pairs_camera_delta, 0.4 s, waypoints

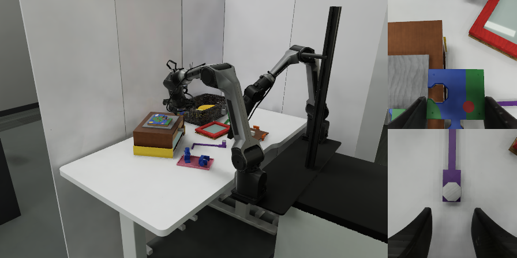R 162 25 1429, -41 81 41, 17 -38 91, 33. L -51 -74 1416, 14 51 85, 98 8 -21, 45. Camera 636, 1 -92 -38

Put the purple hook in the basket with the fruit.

R: position x=-3 y=-1 z=-2 rotation rx=+0.0 ry=+0.0 rz=+0.4 grip=+1 | L: position x=-42 y=-10 z=+20 rotation rx=-3.2 ry=-1.9 rz=+0.0 grip=-11
